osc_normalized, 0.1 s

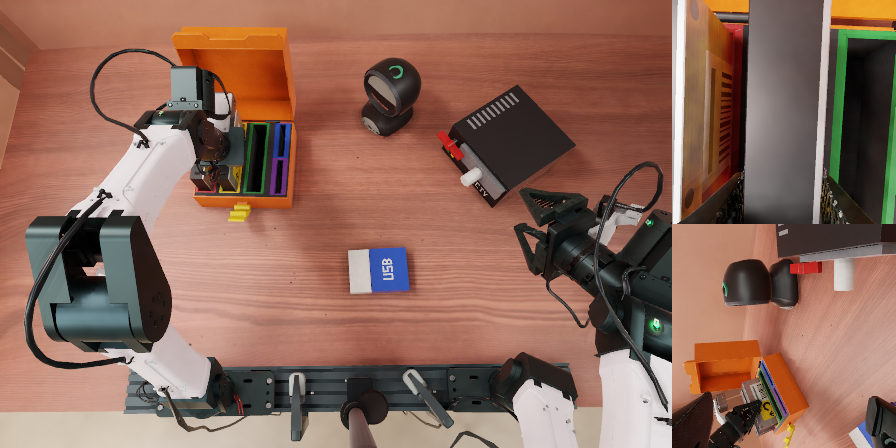R 257 -247 212, 78 37 -51, -46 -22 -86, 72. L 437 242 91, 38 -1 -93, -3 -100 0, 37. Camera 58 28 787, 31 1 -95, -1 -100 -2

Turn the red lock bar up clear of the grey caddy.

[0.000, 0.000, 0.000, 0.000, 0.000, 0.000, -0.58, 0.007, -0.001, 0.023, 0.000, -0.014, 0.000, 0.18]
